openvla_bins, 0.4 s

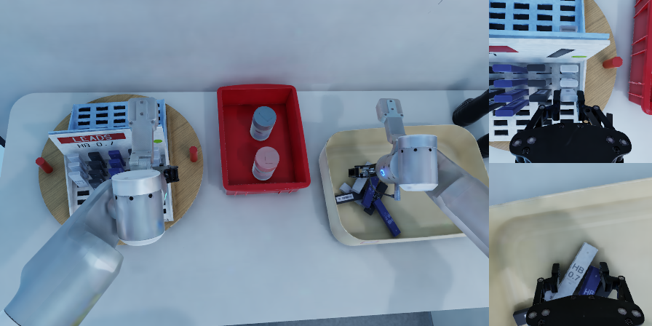R 276 24 919, -2 9 100, 100 1 1, 50. L -167 12 762, -14 -17 98, 99 -8 12, 19. Camera 868, 10 -35 -93

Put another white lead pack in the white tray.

128 128 128 128 128 128 183 128 127 128 129 128 128 33
